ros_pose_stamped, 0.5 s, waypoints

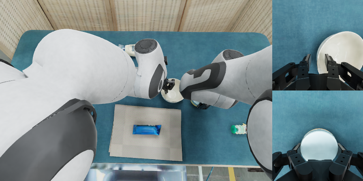R 473 -288 17, 0 0 -100, -100 0 0, 73. L 490 -109 47, 0 -27 -96, 0 -96 27, 32. Camera 153 -6 775, 42 1 -91, 4 -100 0
right_pose: {position: {x: 0.4733, y: -0.2877, z: 0.0170}, orientation: {x: 0.708, y: -0.706, z: -0.001, w: 0.001}}
right_gripper: {position: 0.0729}
left_pose: {position: {x: 0.4901, y: -0.1089, z: 0.0471}, orientation: {x: 0.991, y: 0.001, z: -0.001, w: 0.134}}
left_gripper: {position: 0.0318}

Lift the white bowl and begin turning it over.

right_pose: {position: {x: 0.4731, y: -0.2874, z: 0.0123}, orientation: {x: 0.708, y: -0.706, z: -0.002, w: 0.003}}
right_gripper: {position: 0.0850}
left_pose: {position: {x: 0.4909, y: -0.1098, z: 0.0461}, orientation: {x: 0.991, y: 0.002, z: 0.000, w: 0.136}}
left_gripper: {position: 0.0000}
